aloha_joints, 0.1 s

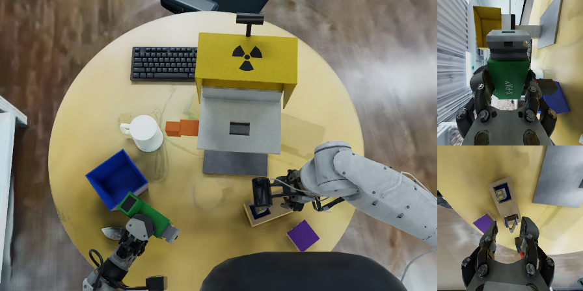R joints -18 -39 11 -109 -20 -34 74, 353 -133 136, -3 27 -96, 100 5 -1, 48. L joints 84 -8 -20 -123 156 48 -34, 280 202 209, 81 -59 0, -1 -1 -100, 66. Camera 182 41 1030, 33 -1 -94, -2 -100 0
[1.475, -0.140, -0.347, -2.154, 2.720, 0.833, -0.592, 0.55, -0.309, -0.685, 0.200, -1.907, -0.342, -0.594, 1.290, 0.40]

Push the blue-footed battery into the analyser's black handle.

[1.475, -0.140, -0.347, -2.154, 2.720, 0.833, -0.592, 0.25, -0.315, -0.779, 0.156, -1.871, -0.414, -0.742, 1.252, 0.39]
